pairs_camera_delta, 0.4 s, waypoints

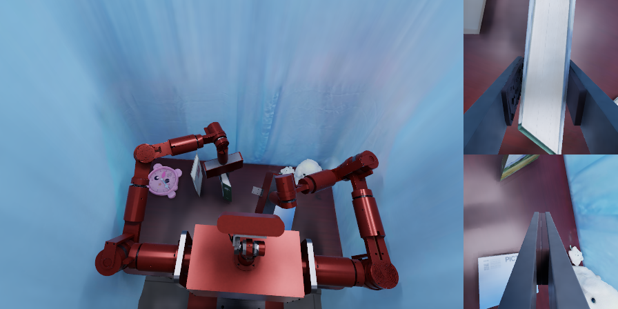R 111 151 1045, -21 1 98, 29 -95 7, 0. L -36 111 1166, 0 50 87, 95 -28 16, 28. Camera 1222, 1 -55 -83

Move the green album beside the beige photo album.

R: position x=+0 y=+0 z=+0 rotation rx=+0.0 ry=+0.0 rz=-0.1 | L: position x=-60 y=-31 z=+26 rotation rx=+0.0 ry=+8.5 rz=+13.1 grip=-15
